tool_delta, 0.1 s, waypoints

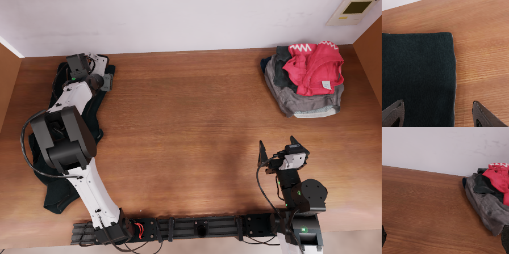R 264 618 184, -11 13 99, 99 -11 12, 91. L -368 742 504, -4 75 66, 98 17 -13, 56. Camera 797, 0 94 35, 100 0 0

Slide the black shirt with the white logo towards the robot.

R500500500 L485500533500501500499
